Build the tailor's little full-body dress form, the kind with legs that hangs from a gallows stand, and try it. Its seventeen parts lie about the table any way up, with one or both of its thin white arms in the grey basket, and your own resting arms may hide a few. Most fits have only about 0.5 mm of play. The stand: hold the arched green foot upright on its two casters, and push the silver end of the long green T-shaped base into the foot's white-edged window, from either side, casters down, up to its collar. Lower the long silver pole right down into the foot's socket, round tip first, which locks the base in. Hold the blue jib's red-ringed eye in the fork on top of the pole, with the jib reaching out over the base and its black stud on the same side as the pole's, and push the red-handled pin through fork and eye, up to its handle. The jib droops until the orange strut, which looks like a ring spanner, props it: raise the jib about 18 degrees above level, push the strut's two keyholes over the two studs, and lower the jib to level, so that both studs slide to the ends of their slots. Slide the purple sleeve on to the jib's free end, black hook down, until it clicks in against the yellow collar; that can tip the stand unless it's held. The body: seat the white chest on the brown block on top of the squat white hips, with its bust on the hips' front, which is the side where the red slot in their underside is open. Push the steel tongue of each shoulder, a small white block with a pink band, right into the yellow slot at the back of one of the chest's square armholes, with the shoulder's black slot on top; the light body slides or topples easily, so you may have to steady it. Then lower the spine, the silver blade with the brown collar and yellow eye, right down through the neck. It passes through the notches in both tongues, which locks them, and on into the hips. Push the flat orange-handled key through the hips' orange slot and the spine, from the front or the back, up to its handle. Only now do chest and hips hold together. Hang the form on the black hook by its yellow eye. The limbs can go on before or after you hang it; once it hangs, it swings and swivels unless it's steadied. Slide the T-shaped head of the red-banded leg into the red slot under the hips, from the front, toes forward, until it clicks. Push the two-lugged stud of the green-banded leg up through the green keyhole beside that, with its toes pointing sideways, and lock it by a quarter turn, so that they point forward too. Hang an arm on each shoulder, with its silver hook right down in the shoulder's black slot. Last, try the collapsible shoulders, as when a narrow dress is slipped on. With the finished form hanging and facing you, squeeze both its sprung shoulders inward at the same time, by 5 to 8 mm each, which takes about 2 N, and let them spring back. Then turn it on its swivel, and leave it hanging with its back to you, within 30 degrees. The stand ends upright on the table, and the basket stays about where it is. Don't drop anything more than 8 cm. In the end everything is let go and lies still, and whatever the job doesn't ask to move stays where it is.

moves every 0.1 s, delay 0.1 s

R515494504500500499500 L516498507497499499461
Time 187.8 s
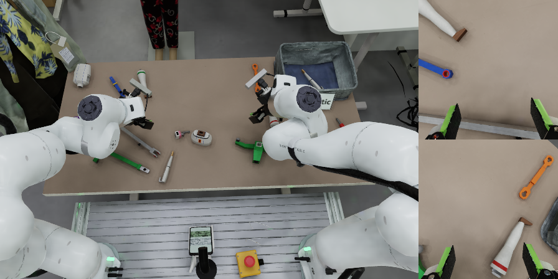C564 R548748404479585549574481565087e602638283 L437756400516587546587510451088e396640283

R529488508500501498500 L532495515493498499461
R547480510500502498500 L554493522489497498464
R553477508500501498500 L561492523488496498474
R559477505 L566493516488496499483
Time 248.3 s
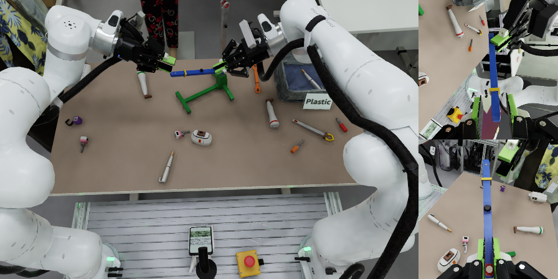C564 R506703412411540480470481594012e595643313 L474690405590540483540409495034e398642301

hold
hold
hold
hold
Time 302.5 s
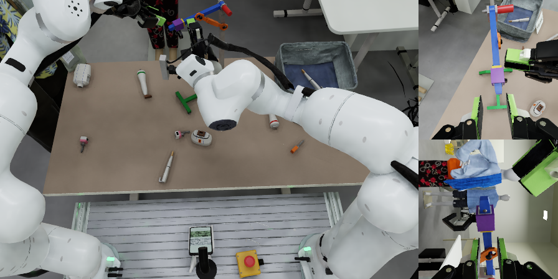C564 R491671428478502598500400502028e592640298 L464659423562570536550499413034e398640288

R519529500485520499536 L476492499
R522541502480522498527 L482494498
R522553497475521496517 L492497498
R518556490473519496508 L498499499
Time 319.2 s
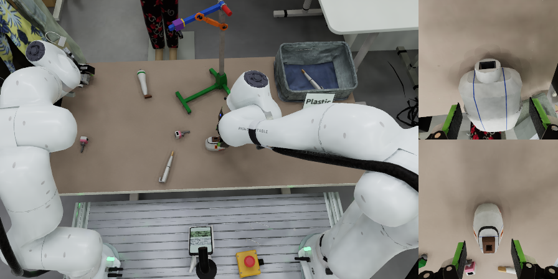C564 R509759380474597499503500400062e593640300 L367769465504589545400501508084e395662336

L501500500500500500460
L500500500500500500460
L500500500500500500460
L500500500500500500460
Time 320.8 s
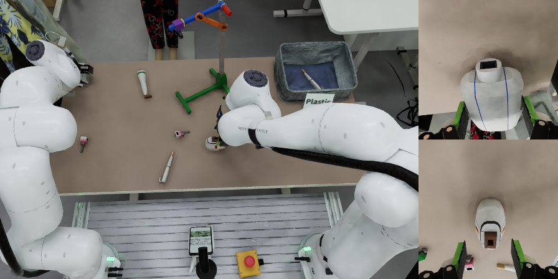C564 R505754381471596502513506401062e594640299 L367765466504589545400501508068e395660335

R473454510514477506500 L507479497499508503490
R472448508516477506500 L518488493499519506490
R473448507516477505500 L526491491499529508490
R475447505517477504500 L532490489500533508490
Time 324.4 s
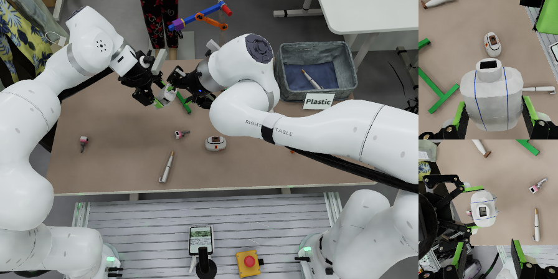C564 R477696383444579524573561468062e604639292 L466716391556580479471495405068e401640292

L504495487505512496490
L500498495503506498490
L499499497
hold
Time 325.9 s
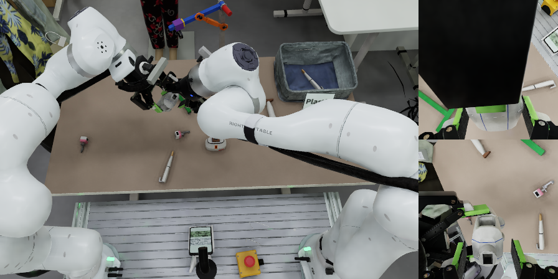C564 R471706386444580524573561468062e596639296 L467715388556580476460501408068e401640290

R496503503
R498500502
R499499501499499500460
R499500500499499500460
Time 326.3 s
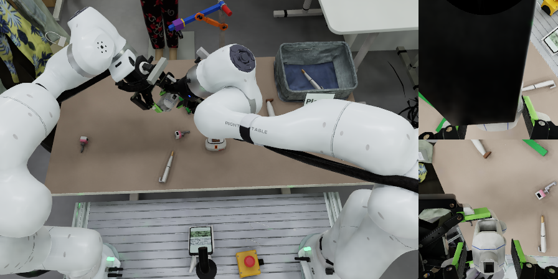C564 R470707387444579524573561468060e595639296 L467715388556580476460501408068e401640290

R499500500500500500460
R499501500500500500460
R499501500500500500460
R500501500500500500460
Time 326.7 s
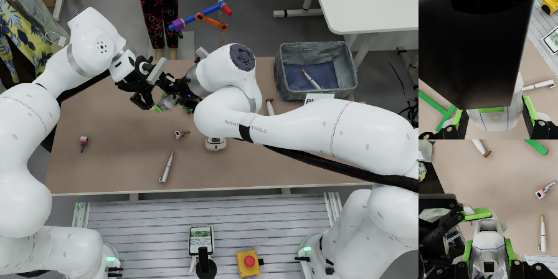C564 R470707387444579524573561468041e595639296 L466715388556580476460500408068e401640290

R500500500500500500460
hold
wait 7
L501500500500500500516
L501500500500500500516
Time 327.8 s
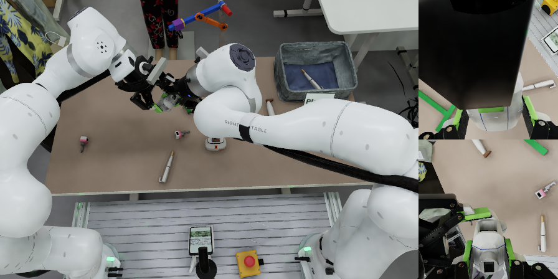C564 R470707387444579524573561468041e595639297 L467715388556580476460501408068e401640290

L501500500500500500516
L499501500499500501510
L497502500
L498502501
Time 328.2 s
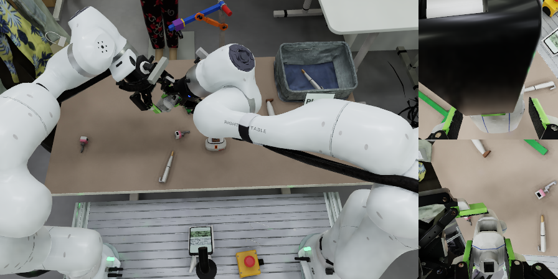C564 R470707387444580524573561468041e594639297 L467714388556579476460500408084e401640290

hold
hold
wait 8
R508512497492508497490 L491487504
R516523494485515494490 L482474508
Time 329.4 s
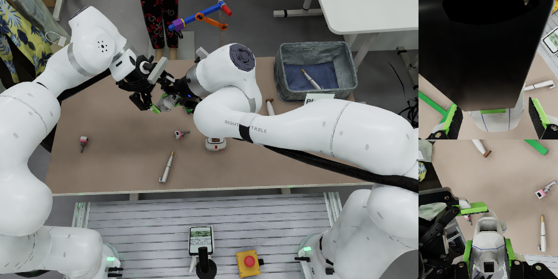C564 R471708386446581522571558461041e594639297 L466714388555580476460500408084e401640292

R525532493481522490490 L491487507492495497500
R528533492479527489490 L509510501483490495500
R534534492480530487490 L530540497475486493500
R536530492482531487490 L536547496471483494500
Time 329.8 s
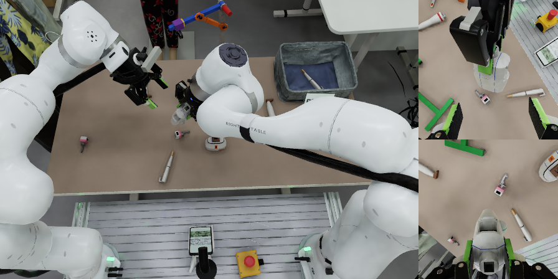C564 R484723383468594512555529422041e593640297 L468716389564569466472480406084e400642299

R539528492485532486490 L536549491469482496500
R540526492487532485490 L534548490468482497500
R536521494491529486490 L530546490469482498500
R532517494493525487490 L528547490469482500500
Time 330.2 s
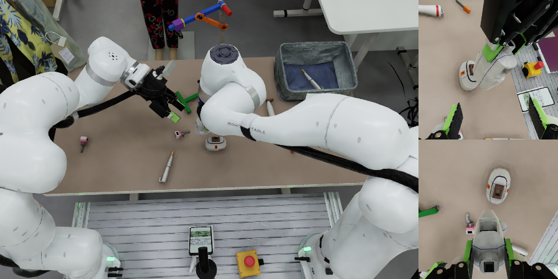C564 R501735380492600502515503401041e592640299 L482737385578545457494437422084e402647314

R518517497496514492490 L522540490473485501500
R506519500499505497490 L518534492478488501500
R499513501 L511523495484491502500
R500505500 L509518495488493502500
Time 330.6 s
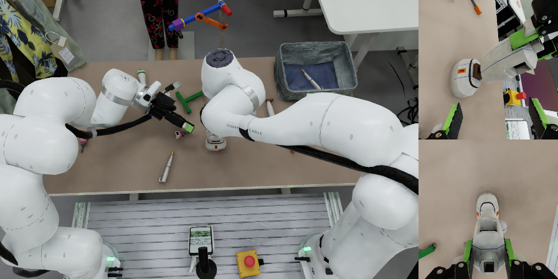C564 R506742380500600500502500400041e591640300 L489752381586531459506414449084e403653324

R500497500 L505507497494496501500
L502502499
hold
hold
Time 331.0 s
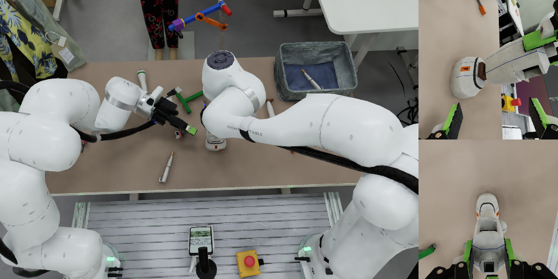C564 R506741380499600500502500400041e591640300 L491753380587529460508412454084e404654326

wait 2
R500501502
R500501503500500499490
R500503502
R500504500
R500505500
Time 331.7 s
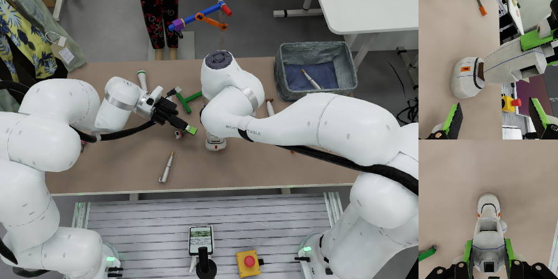C564 R506742380501600500502500400041e590641300 L491753380587529460508412454084e404654326

R500505500
R499505500
R499505500
R499505500
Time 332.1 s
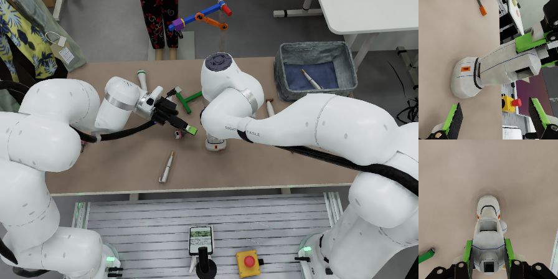C564 R506744380501600500502500400041e589641300 L491753380587529460509412454084e404654326

R500505500
R500505500
R500505500
R499503500
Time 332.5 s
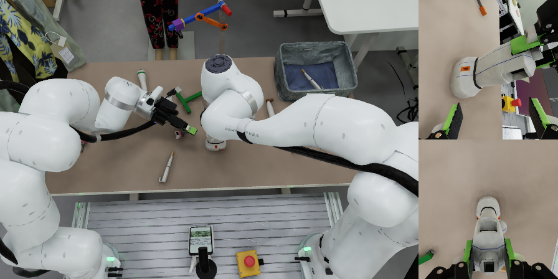C564 R506746380501600500502500400041e589641301 L491753380587529460509412454084e404654326

R499502500
R499502500
R499502500
R499502500
R499502500
R500500500
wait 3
R500500500500500500514
R500500500500500500513
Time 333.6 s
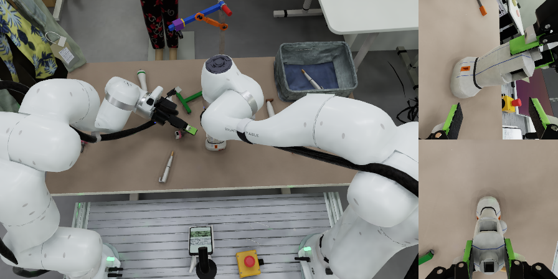C564 R506746380500600500502500400041e589641301 L491753380587529460509412454084e404654326

R500500500500500500513
R500500500500500500507
hold
hold
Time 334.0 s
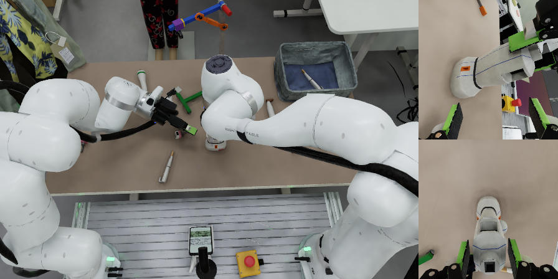C564 R506746380500600500502500400054e589641300 L491753380587529460509412454084e403653325

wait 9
R500485500 L485495504
R500470500 L470490508501501500500
R487467506501497496484 L451483509
R474477512502495493484 L444480508501501499500
R453501519502493489487 L441479504
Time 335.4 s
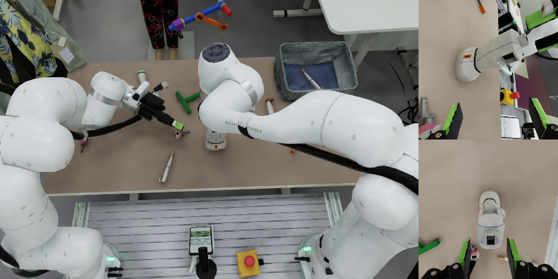C564 R501734382504600502507501400040e584643302 L473747384587530461508413452084e399651322

R445512522502491488500 L440480500
R441522518502490488500 L441480496
R441525514501491489500 L443481494499501501500
R452527508500493491500 L451483491
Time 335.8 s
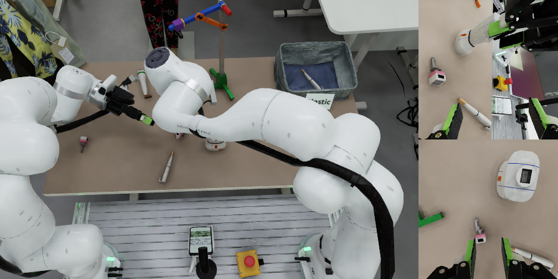C564 R476743387520598506521502402037e561655312 L448739383587530461508413452084e393648317

R459527507500494493500 L459485491
R474520504500496495500 L472490492499501500500
R482515502499497496500 L479494494
R493506501 L490498496
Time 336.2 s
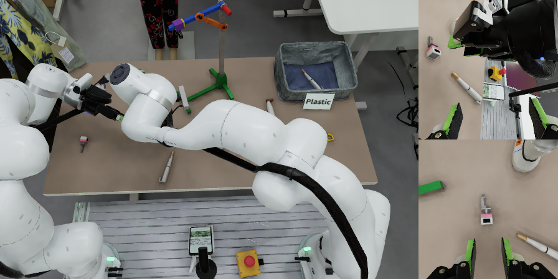C564 R463753388528596508528499404037e546669317 L435734379587529460508412453084e390646313

R498501502 L497499498
R501498501
hold
hold
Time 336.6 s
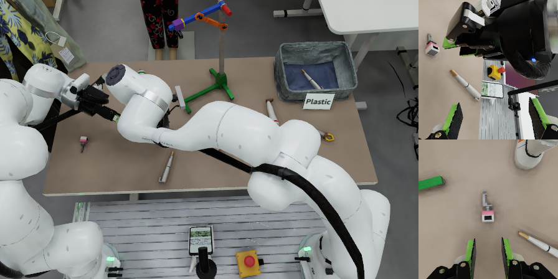C564 R463753388529596508529499404037e545672318 L435733379587529460508412453084e390646312

hold
hold
hold
hold
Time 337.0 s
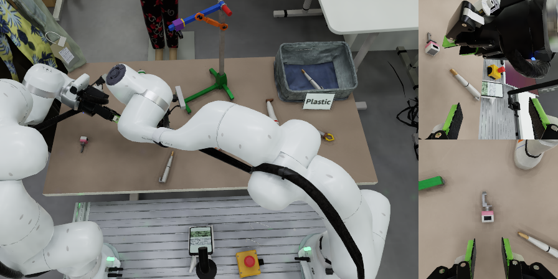C564 R463754388528596507529499404037e545671318 L434733379587529460508412453084e390646312

hold
R503511501
R506521502501500501500
R509528502
R509525501
R508522501
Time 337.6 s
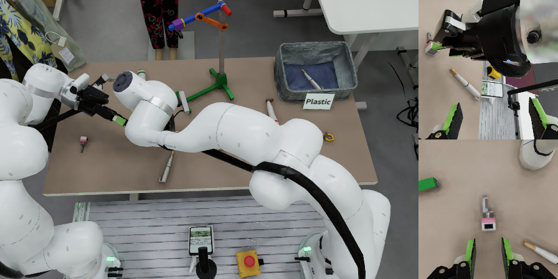C564 R465762389528596508529500404037e545671318 L434733379587529460508412453084e390646313

R507522503
R505518503
R504513502
R501505501
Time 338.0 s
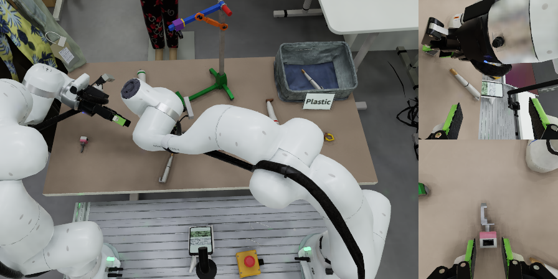C564 R468771390528596508529500404037e546671319 L434733379587529460508412453084e390646313

hold
R500499501501500501462
R501499501500500501462
R501499500500500500465
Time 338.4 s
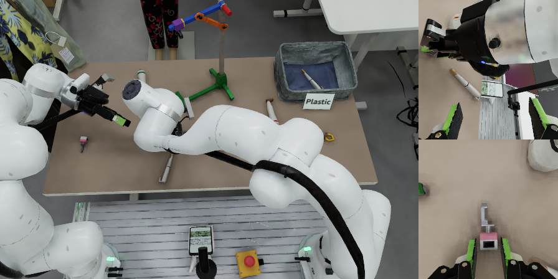C564 R468772390527596508529500404024e546671319 L434733379587529460508412453084e390646313

R500500500500500500476
R499500500500500500478
R500500501500500500478
R500500500500500500478
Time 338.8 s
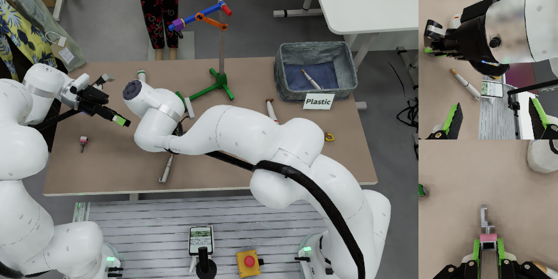C564 R468771390527596509529500404021e546670319 L434733379587529460508412453084e390646313

hold
hold
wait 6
R500486500
R500472500
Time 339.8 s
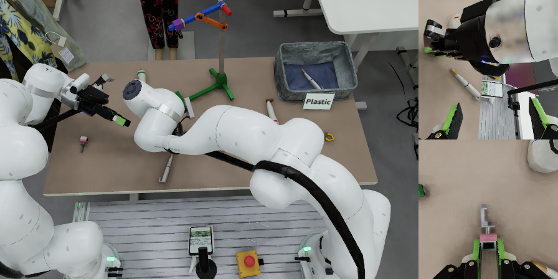C564 R468771390527596508529500404021e547669319 L434733379587529460508412453084e390646313

R511465502494488502490
R521470504488476504490
R530478507487471508490 L517502505507500499473
R530478505487468509490 L534505510514500498473
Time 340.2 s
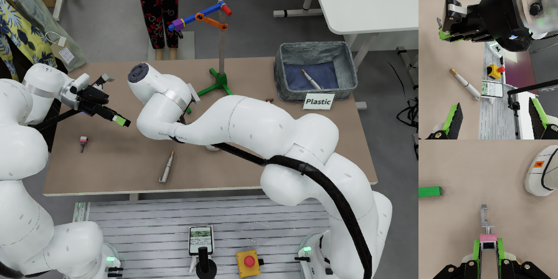C564 R476757392520598502556490418021e555662318 L436734380587530460507414449082e391646311

R529479499489466510490 L556506512521499498476
R528479499491466511490 L564507511525499496486
R529481499493467512490 L568506508528499496495
R530481497495467513490 L568506505529500497500
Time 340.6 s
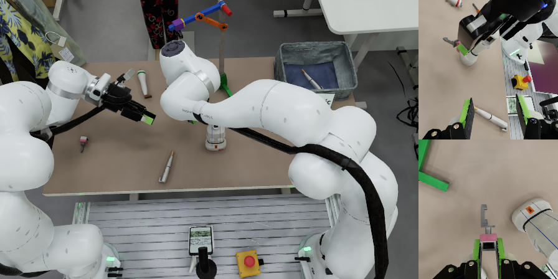C564 R489747392506600494591492459021e569652316 L461736386588539472503438422057e397644306

R527482496497467513490 L566504498530500498500
R527483495499467513490 L564502493531499498500
R526485494501469513490 L553504487528499499500
R525486495502470513490 L544505483525499501500
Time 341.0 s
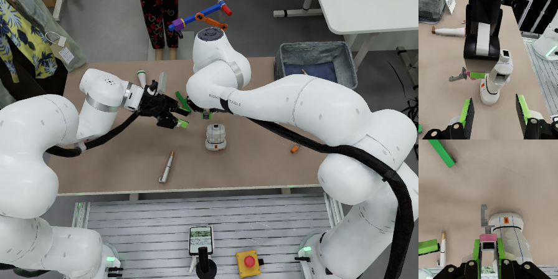C564 R501739391491599490599510509021e582645309 L489738384588547491501478402057e402641297

R526486493504470513490 L528504486519500502500
R525486493505470513490 L520503487515499502500
R525488491508470513490 L507502494507499500500
R525489491509470513490 L501501498
